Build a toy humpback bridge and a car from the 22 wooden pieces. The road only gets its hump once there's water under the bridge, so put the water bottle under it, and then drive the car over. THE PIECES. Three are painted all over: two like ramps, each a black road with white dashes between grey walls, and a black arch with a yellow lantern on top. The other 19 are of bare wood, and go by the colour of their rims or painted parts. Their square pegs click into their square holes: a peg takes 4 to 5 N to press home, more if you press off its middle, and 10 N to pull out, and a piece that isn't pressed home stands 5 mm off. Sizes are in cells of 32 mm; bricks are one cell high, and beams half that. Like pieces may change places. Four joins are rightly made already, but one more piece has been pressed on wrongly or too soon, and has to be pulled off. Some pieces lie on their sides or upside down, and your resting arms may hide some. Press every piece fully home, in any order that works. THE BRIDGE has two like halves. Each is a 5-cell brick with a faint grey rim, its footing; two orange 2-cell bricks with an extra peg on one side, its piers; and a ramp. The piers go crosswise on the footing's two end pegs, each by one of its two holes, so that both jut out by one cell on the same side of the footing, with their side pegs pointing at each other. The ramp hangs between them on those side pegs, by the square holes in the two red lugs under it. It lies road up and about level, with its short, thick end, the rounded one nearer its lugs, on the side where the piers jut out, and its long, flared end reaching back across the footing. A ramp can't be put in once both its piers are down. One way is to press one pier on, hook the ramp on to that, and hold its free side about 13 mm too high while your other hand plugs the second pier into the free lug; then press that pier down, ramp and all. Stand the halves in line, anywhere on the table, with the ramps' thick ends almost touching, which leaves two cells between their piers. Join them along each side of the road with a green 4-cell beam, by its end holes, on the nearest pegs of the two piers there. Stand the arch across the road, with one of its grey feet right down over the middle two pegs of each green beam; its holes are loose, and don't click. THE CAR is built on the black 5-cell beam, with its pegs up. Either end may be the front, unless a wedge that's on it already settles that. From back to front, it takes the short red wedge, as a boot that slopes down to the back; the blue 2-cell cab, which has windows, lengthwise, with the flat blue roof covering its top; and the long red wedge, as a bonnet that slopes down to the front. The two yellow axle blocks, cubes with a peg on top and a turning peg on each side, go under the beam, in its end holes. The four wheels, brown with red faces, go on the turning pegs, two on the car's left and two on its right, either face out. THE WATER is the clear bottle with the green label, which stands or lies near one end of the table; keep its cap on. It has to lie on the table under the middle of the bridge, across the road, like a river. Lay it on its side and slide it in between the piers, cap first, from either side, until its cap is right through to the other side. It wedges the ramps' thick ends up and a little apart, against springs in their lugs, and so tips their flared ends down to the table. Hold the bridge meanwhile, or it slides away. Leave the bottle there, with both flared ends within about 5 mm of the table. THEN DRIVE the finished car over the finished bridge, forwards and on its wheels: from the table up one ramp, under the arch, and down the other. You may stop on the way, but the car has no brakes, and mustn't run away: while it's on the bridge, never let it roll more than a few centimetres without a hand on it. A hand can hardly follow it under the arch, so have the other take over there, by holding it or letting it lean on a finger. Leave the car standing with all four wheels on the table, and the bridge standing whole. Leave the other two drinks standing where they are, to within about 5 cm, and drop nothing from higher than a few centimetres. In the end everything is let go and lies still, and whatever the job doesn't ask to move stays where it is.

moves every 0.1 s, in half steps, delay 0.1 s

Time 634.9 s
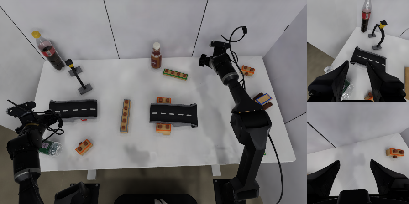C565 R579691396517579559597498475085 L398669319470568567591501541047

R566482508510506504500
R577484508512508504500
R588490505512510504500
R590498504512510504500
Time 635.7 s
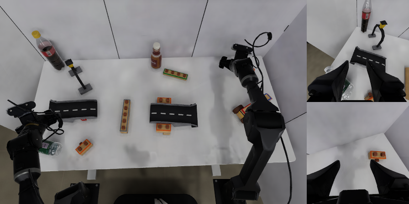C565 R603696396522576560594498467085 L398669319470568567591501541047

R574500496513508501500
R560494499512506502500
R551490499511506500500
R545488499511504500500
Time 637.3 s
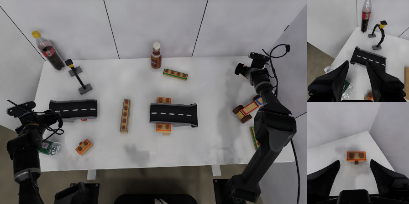C565 R624702391528573562592497462085 L398669319470568567591501541047

R507480506510502503500
R507478506510502503500
R507478506510504503500
R507478506508504503500
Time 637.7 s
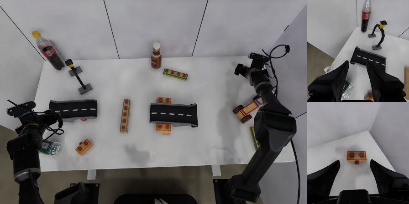C565 R624703391528573562592497462085 L398669319470568567591501541047

R507476506508504503500
R507476506510504503500
R507476506510504503500
R507476506508504503500
R507476508508502503500
R507476508510502503500
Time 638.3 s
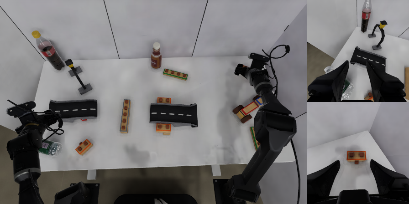C565 R624703391528573562592498462085 L398669319470568567591501541047

R513460510510504503500
R519444514508504503500
R519444514508504503500
R513456512508504503500
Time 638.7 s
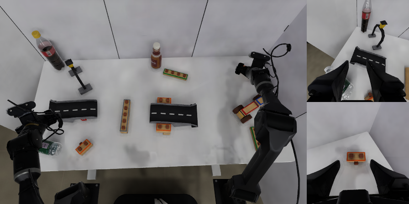C565 R625701391528573562592498462085 L398669319470568567591501541047

R507476506508504503500
R504484505510504503500
R502486506510504503500
R502490504510502503500
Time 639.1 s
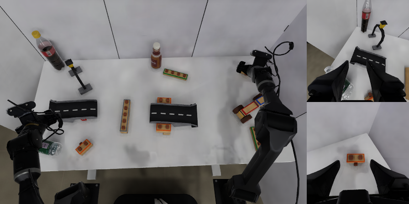C565 R625700392528573562592498461085 L398669319470568567591501541047

R500490504509502501500
R498492505509502501500
R498490505510502503500
R498486505510502503500
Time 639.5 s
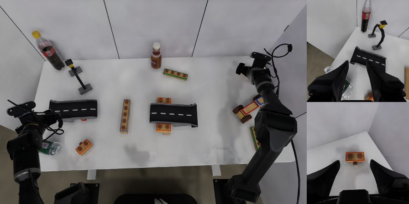C565 R625702391528573562592498461085 L398669319470568567591501541047

R499482507510502503500
R501480508510502503500
R499478509509502501500
R499478509509502501500
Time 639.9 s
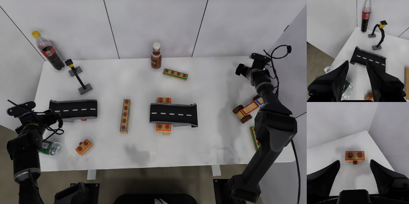C565 R625703390528573562592498461085 L398669319470568567591501541047

R499478509509502501500
R499478509508500503500
R499478509508500503500
R499478509508500503500
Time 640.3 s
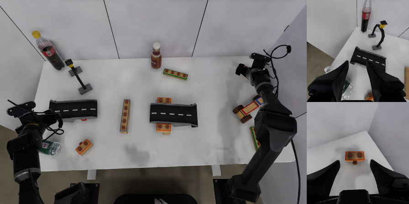C565 R625702390529573562592497461085 L398669319470568567591501541047

R499478509508502503500
R499478509510502503500
R501478508510502503500
R501478508510502503500
R507486517510502503500
R512494525510500503500
R515500533510500503500
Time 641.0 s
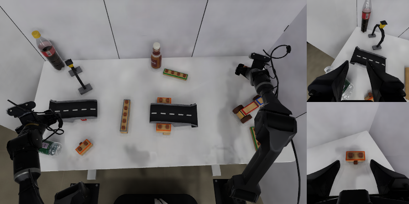C565 R625703391528573562592498461085 L398669319470568567591501541047

R519502536512500504500
R518502534512502504500
R517500530512502504500
R515498526510502503500
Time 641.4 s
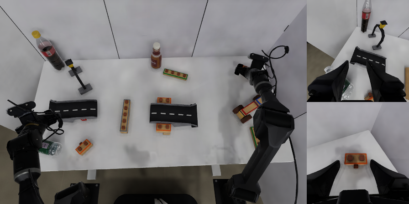C565 R626707394527573563593499463085 L398669319470568567591501541047

R513490521510502503500
R513488521510504503500
R513490521512504502500
R514492523512504502500
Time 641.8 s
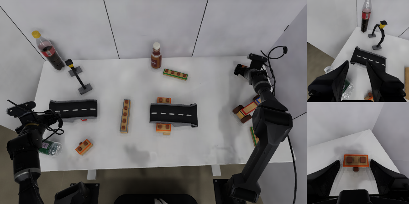C565 R626710396526573563593498463085 L398669319470568567591501541047

R514494523510504503500
R513488521510504503500
R513482516510504503500
R512480513510504503500
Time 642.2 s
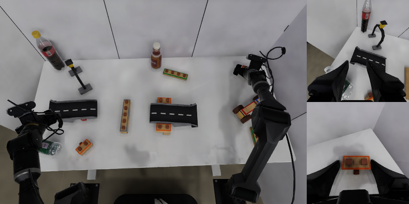C565 R627712397526573563593499463085 L398669319470568567591501541047

R512480513510504503500
R512480513510504503500
R512478513510504503500
R512478513510504503500
R512478513510504503500
R511478511510504503500
R511478511510504503500
R508482510510502503500
R506482510508502503500
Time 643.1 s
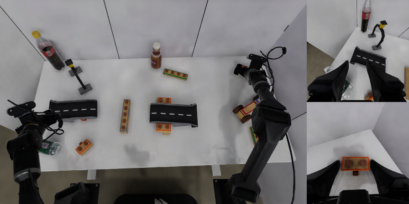C565 R628711397527572564593499463085 L398669319470568567591501541047

R506484509507502501500
R506484509507502501500
R505486507507502501500
R505486507507502501500
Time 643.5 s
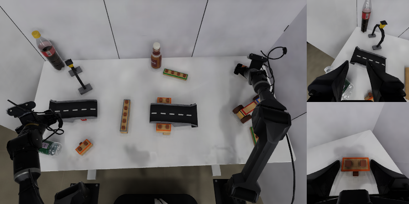C565 R628711398526572564593500463085 L398669319470568567591501541047

R505486507507502501500
R507488506505502502500
R507488506
R507488506
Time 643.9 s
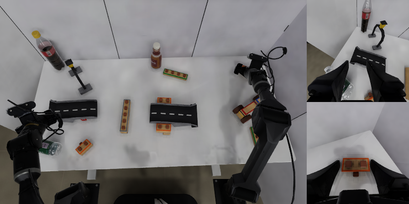C565 R628711398526572565593500463085 L398669319470568567591501541047

R507488506
R507486506
R506488504
R504490505
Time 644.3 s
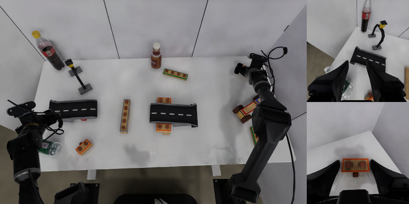C565 R628711398526571565593500462085 L398669319470568567591501541047

R503490503
R503492503
R503490503
R503490503
R503490503
R503490503
R503490503
R502492504
R502492504
R500492504
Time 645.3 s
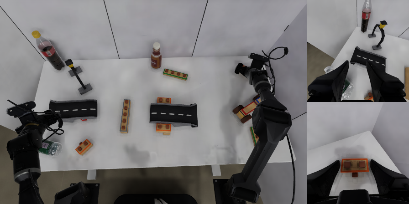C565 R628710398526571565592501462085 L398669319470568567591501541047

R502492504
R502492504502500499467
R502494504502500499467
R501494502502500499480
R499496503502500499489
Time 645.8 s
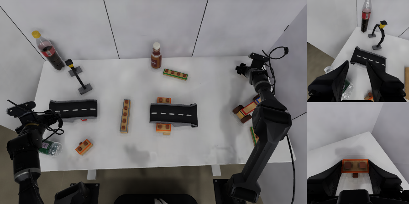C565 R628710398526571565592501462063 L398669319470568567591501541047

R499496503502500499489
R499496503502500499489
R499496503
R499496503
R499496503
R499496503
R499496503
R498496501
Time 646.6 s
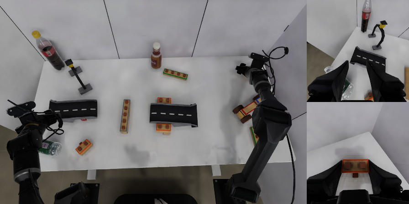C565 R628710399526571566592501462063 L398669319470568567591501541047

hold
hold
R496474500
R492450501497500499490
R463450509496496502490
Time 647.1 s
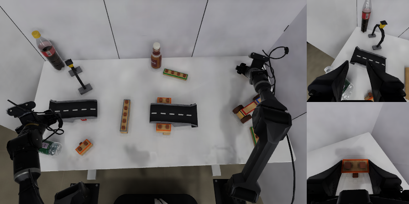C565 R629709399527571566592501461063 L398669319470568567591501541047

R435460516496494502490
R420478520495490504490
R411488519495490504490
R412488517494492502490
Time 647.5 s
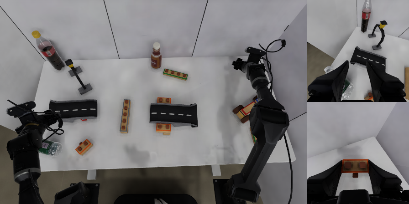C565 R620703402524571566594500465063 L398669319470568567591501541047

R411492515493492505490
R409492511493492503490
R411494508492492501490
R410498507492492501490
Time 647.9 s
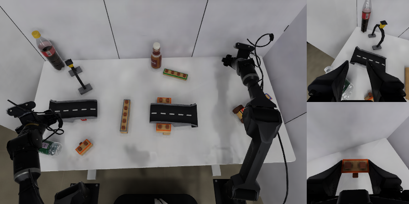C565 R606700405520573566595501470063 L398669319470568567591501541047

R408498503494492500490
R409498500494492500490
R411496499494494500490
R412494497494494500490
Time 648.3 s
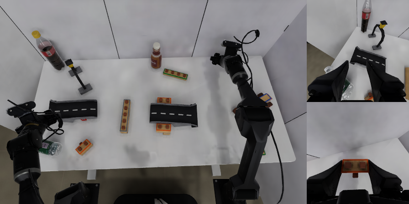C565 R591698406516574566597501475063 L398669319470568567591501541047

R412494495494494500490
R411494493494494500490
R411494489493494499490
R412494484493494499490
